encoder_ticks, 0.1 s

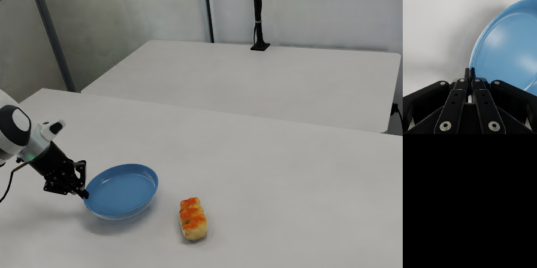R joints 20 -6 4 -143 -34 136 11, 461 126 61, 22 -32 -92, 57 -73 39, 3. Camera -12 -619 736, 67 49 -55, 51 -85 -13
2270,1980,2093,426,1662,3601,2175,3

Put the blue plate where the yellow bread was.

2280,1925,2109,355,1641,3618,2227,0
